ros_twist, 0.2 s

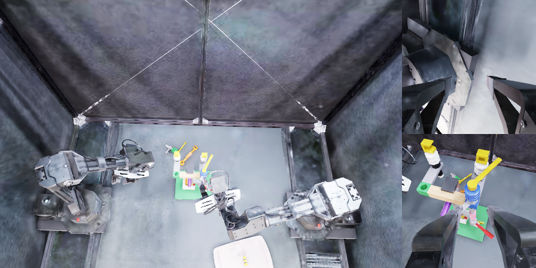R 58 -28 291, 79 31 -53, 34 -94 -4, 33. L 97 331 106, -19 63 -75, 17 -73 -66, 44. Camera -214 17 1256, 43 -1 -90, 2 -100 3

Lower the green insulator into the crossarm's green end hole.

right_twist: {linear: {x: 0.000, y: 0.000, z: 0.000}, angular: {x: 0.00, y: 0.00, z: 0.00}}
right_gripper: {position: 0.033}
left_twist: {linear: {x: 0.174, y: -0.217, z: -0.038}, angular: {x: -0.55, y: -0.66, z: 0.93}}
left_gripper: {position: 0.044}
